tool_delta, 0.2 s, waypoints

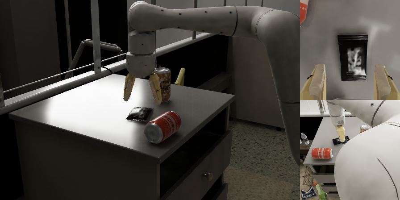R -25 390 1091, 0 100 1, -97 0 24, 89. Camera 448, 0 34 94, 100 0 0

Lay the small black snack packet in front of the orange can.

R499504503500500500501
